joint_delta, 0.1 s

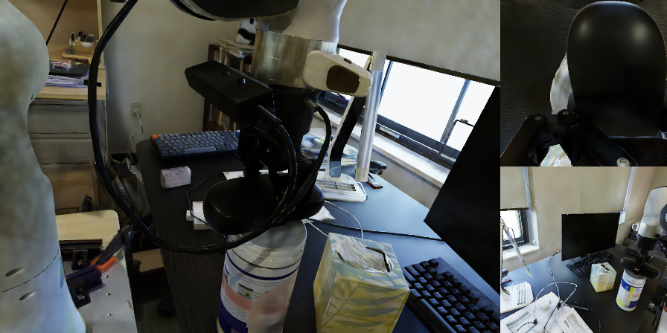R joints -6 -39 2 -170 2 131 -8, 295 -22 234, -1 1 -100, -5 100 1, 71. Camera 91 -337 467, 44 79 -43, 89 -43 13

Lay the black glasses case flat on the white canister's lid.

R495525494506490523482479
